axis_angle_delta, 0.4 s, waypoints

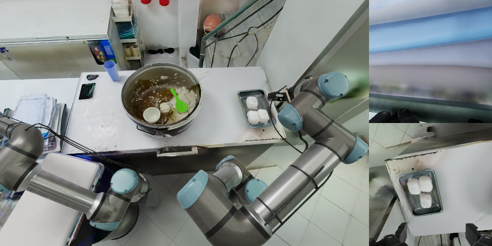R 372 -366 431, 47 -1 -88, 1 100 0, 87. L 231 1140 67, 40 -3 -92, -90 -21 -39, 67. Camera -141 33 1090, 47 2 -88, 8 -100 2

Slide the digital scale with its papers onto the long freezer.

right gripper: 8.7
left position: 2.1 -4.1 0.6; rotation: -0.84 -0.50 -0.20 1.2; gripper: 6.6
